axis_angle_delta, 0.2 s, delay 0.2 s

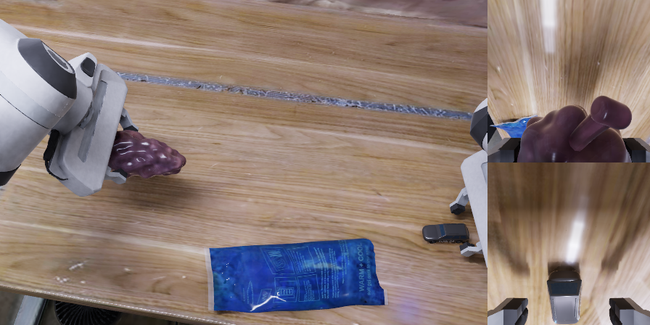R 509 -283 33, -10 48 -87, -99 -17 2, 63. L 488 256 143, 6 -56 -83, 100 7 2, 71. Camera -14 -14 884, 57 10 -82, 17 -99 0

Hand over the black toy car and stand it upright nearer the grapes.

right position: 0.3 0.3 -1.5; rotation: 0.41 -0.67 0.62 1.5; gripper: 6.4
left position: 1.5 12.5 -4.6; rotation: -0.55 0.38 -0.75 1.7; gripper: 3.0
